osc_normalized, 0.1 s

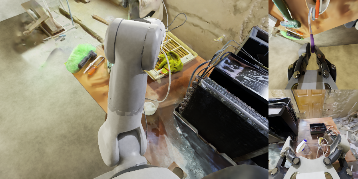R 457 -349 401, 93 26 -27, 26 -96 -1, 126. L 145 631 220, -38 24 -89, -28 -95 -13, 12. Camera -22 79 865, 20 52 -83, 93 -36 0

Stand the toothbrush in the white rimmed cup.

[0.000, 0.000, 0.000, 0.000, 0.000, 0.000, -1.00, 0.006, 0.002, 0.010, 0.020, 0.040, -0.018, 1.00]
